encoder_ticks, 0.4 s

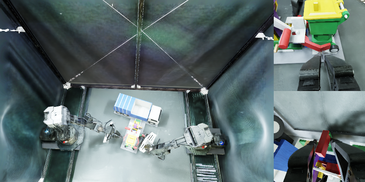R joints 16 19 27 -50 52 -97, 21 -66 35, 56 23 -80, -74 56 -36, 24. L joints 14 6 64 37 -48 -13, -2 92 73, -24 -87 -43, -96 27 0, 0. Camera -218 11 1257, 44 -2 -90, 3 -100 3
2226,2267,2351,1478,2635,943,24,2206,2115,2776,2463,1505,1900,0

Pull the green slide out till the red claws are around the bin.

2273,2278,2330,1489,2639,946,17,2206,2114,2776,2463,1505,1900,0
